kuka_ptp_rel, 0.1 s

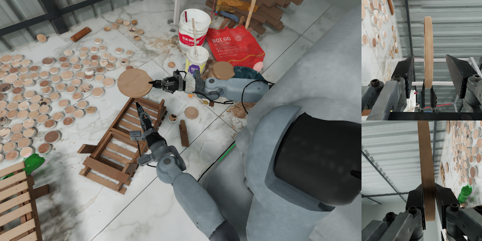R joints -62 74 -4 81 100 -17 -19, 495 78 298, 67 74 0, 0 1 -100, 13. L joints 93 -71 -26 -97 -101 7 26, 433 200 298, 96 -26 0, 0 0 100, 39. Camera 84 395 933, 25 -40 -88, -69 -71 13

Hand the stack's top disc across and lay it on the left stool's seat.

R: PTP_REL {A1 0.39, A2 0.20, A3 -0.20, A4 -0.16, A5 0.04, A6 0.01, A7 0.13}
R: GRIP(0.0)
L: GRIP(38.2)
